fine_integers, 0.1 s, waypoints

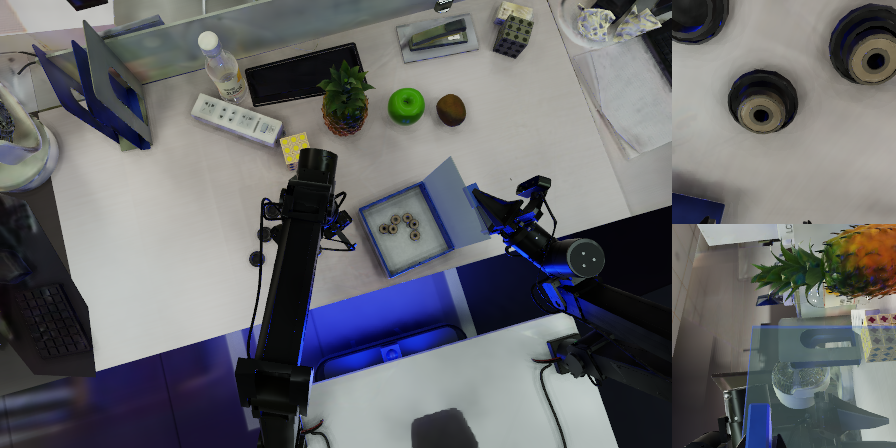R 348 -151 174, 82 57 5, -2 12 -99, 8. L 403 105 66, 4 -14 -99, 92 40 -2, 31. Camera 274 132 882, 13 -4 -99, -26 -96 1
34817,-15068,17427,-13414,8018,-6810,810,40343,10491,6555,16589,25264,-1434,3116

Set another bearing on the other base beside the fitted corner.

34743,-14940,17252,-13558,8007,-6715,0,38882,5908,6400,16132,25659,-1223,3082
